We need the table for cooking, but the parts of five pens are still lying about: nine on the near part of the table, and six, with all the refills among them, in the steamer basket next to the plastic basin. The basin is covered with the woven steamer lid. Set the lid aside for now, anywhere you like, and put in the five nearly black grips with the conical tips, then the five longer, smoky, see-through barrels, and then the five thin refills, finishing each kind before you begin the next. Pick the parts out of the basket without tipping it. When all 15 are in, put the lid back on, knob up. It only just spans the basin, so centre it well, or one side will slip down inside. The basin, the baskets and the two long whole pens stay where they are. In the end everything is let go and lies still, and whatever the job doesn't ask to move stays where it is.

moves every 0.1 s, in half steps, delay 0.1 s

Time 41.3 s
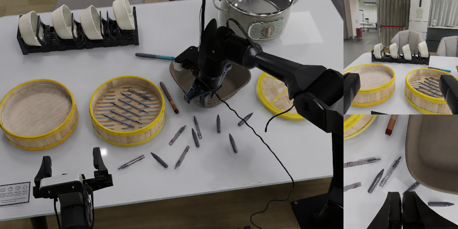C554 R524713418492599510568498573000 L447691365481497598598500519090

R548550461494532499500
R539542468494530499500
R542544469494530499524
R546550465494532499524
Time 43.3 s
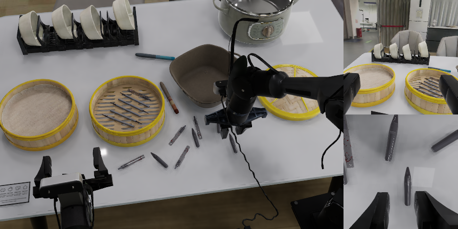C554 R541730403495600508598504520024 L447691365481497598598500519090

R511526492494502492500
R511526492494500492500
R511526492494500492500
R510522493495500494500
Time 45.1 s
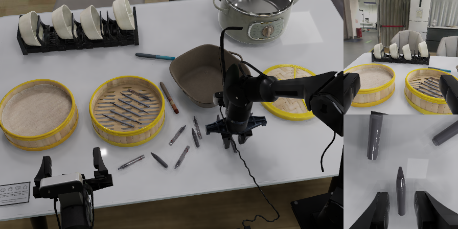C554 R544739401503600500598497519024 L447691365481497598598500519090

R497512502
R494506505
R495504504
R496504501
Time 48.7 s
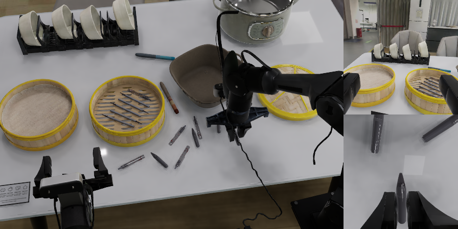C554 R544728402505600499598495520009 L447691365481497598598500519090

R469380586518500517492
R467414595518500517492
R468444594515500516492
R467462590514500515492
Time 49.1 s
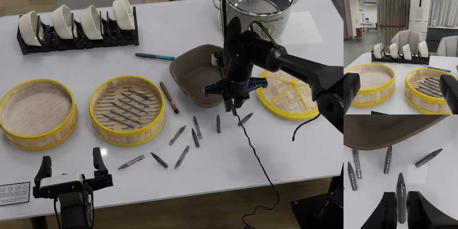C554 R541714415500600506598498520009 L447691365481497598598500519090

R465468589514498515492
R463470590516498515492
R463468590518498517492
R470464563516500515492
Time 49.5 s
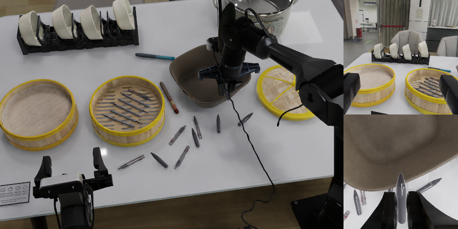C554 R538715430498600509598500520009 L447691365481497598598500519090

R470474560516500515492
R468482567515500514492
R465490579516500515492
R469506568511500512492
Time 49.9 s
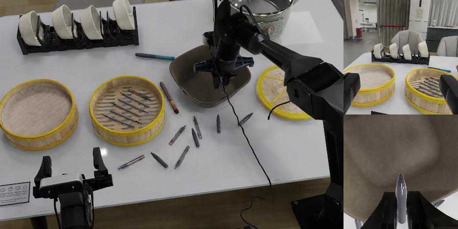C554 R536720439497599511598501520009 L447691365481497598598500519090

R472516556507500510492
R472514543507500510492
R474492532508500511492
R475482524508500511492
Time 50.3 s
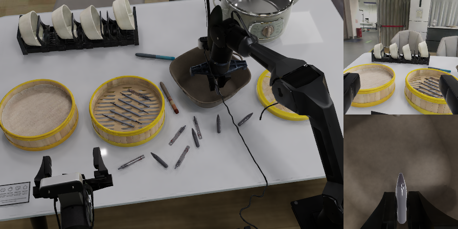C554 R535732446499600507598500520009 L447691365481497598598500519090

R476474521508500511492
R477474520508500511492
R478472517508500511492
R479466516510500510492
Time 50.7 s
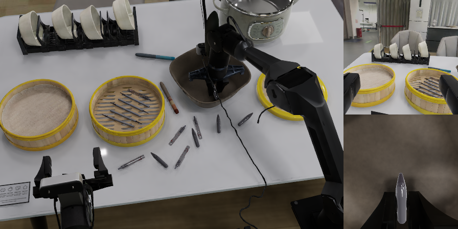C554 R534739447500600504598499520009 L447691365481497598598500519090

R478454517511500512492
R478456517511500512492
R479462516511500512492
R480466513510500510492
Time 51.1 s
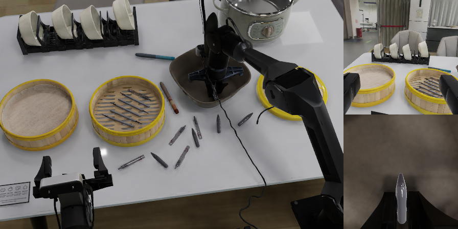C554 R534740447500600504598499520009 L447691365481497598598500519090

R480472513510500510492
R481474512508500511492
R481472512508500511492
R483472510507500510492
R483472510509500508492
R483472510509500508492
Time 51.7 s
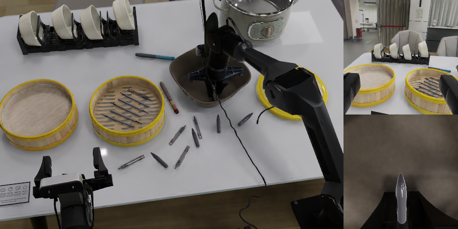C554 R534740447500600504598499520009 L447691365481497598598500519090

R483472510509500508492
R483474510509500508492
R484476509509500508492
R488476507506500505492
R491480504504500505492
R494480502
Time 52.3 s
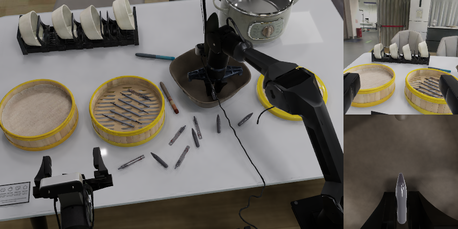C554 R533740448498600505598501520009 L447691365481497598598500519090

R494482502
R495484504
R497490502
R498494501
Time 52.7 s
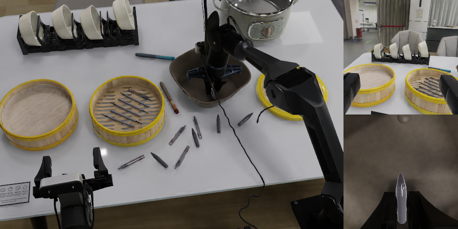C554 R532738449497600506598502520009 L447691365481497598598500519090

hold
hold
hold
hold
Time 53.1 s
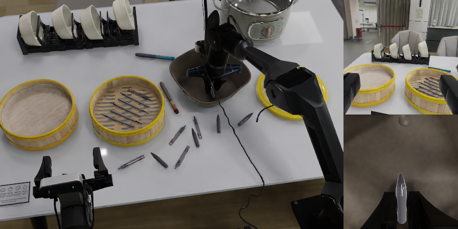C554 R532738449496600507598502520009 L447691365481497598598500519090

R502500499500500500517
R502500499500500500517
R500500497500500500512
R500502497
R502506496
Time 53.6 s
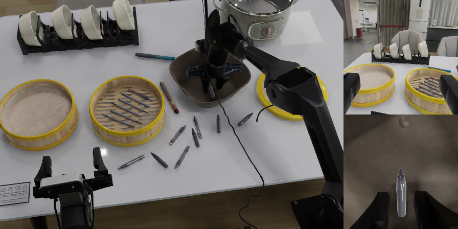C554 R532737449496600508598502520024 L447691365481497598598500519090

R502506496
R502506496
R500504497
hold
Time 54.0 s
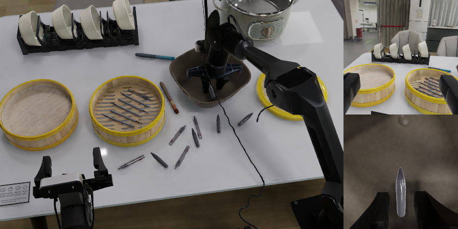C554 R532737449496600507598502520024 L447691365481497598598500519090

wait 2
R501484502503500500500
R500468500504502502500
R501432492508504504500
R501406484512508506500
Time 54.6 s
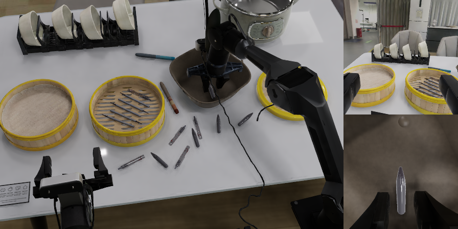C554 R532735449495600508598503519024 L447691365481497598598500519090

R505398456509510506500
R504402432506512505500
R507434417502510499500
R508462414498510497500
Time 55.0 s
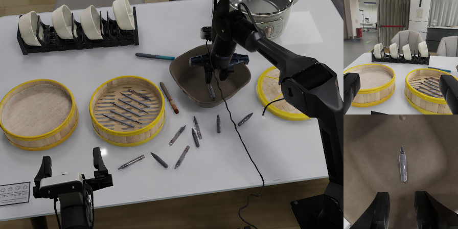C554 R532718441492599513599506514024 L447691365481497598598500519090

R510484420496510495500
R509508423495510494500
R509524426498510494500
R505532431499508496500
